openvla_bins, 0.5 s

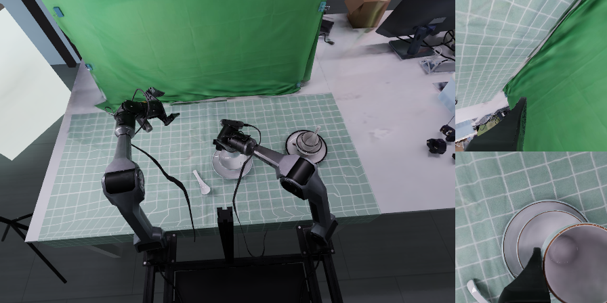R 24 -15 1044, 11 16 98, 98 16 -14, 71. L -235 -186 1021, 43 -27 86, -58 -81 3, 98. Camera 1022, -2 -50 -86

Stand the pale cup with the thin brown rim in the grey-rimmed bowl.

127 141 147 128 125 128 130 128 128 128 128 128 128 255
